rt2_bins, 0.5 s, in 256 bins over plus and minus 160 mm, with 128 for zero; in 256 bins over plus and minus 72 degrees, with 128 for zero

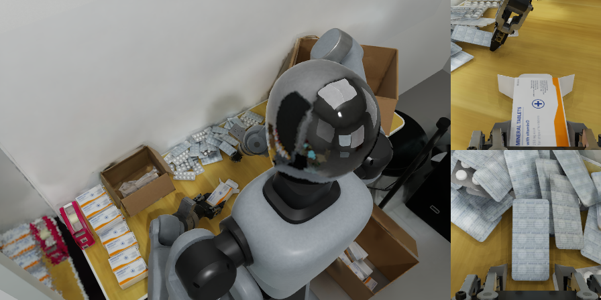R 456 -197 16, 49 -7 -87, 28 -93 23, 46. L 325 -28 28, 28 -80 -53, -94 -33 0, 52. Camera -220 318 1216, 48 -33 -81, -57 -82 0

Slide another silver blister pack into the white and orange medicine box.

0 128 127 128 128 128 128 186 128 128 128 128 128 128 135
